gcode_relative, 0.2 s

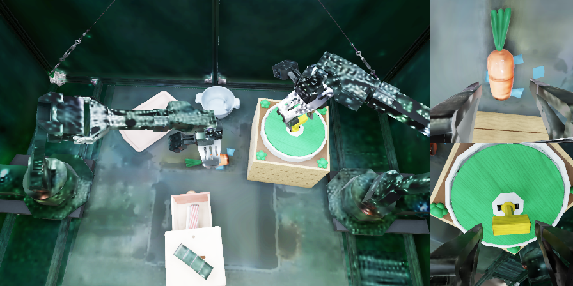R 154 -231 249, 0 1 -100, 57 -82 -1, 62. L 117 -2 74, 1 1 -100, 99 17 1, 59. Camera -232 -27 927, 41 2 -91, 5 -100 1

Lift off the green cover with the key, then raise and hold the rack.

T1 G91 G1 X-0.4 Y0.1 Z-1.5 A0.0 B0.0 C0.0 S63.4
T2 G91 G1 X0.0 Y0.0 Z0.0 A0.0 B0.0 C0.0 S59.8
